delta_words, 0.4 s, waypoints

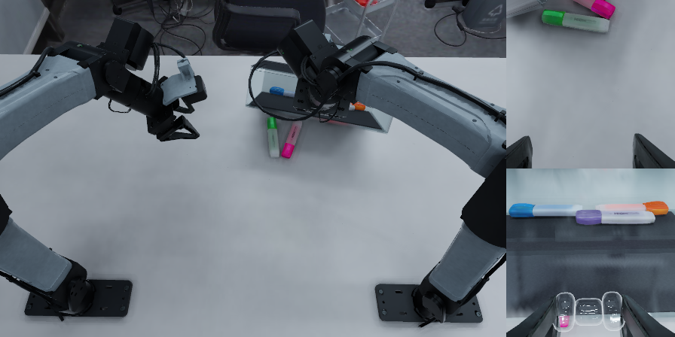R 143 536 453, 13 83 55, 97 0 -24, 41. L -128 557 414, 59 80 14, 24 -1 -97, 66. Camera 712, 0 88 48, 100 -1 0

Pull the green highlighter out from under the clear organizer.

R right 7 up 57 away 65 tipnear 4 ccw 2 tipleft 2 close 6 L right 0 tipaway 0 close 1
